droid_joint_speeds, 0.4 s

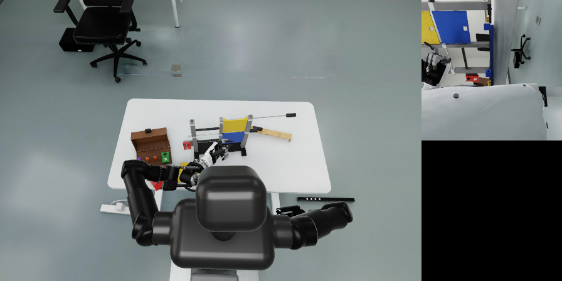R joints 25 -44 -13 112 49 -4 30, 206 -110 3, 87 48 -1, -1 0 -100, 31, tips -54 112 197, -55 179 187, -64 128 153, -84 130 144, -104 131 134. L joints -64 20 7 -105 -33 36 -39, 407 -47 228, 43 -77 47, 80 8 -59, 32, tips 39 125 192, 44 183 195, 56 130 159, 76 134 150, 96 137 141. Camera -93 30 1190, 47 2 -88, 3 -100 -1

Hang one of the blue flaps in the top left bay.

[-0.06, 0.01, 0.13, -0.01, -0.01, -0.08, -0.06, 1.00, -0.001, 0.033, -0.005, -0.002, -0.027, 0.003, 0.000, 0.000, 0.000, 0.000, 0.000, 0.000, 0.000, 0.000, 0.000, 0.00, 0.00, 0.00, 0.00, 0.00, 0.00, 0.00, 0.60, 0.000, 0.000, 0.000, 0.000, 0.000, 0.000, 0.000, 0.000, 0.000, 0.000, 0.000, 0.000, 0.000, 0.000, 0.000]
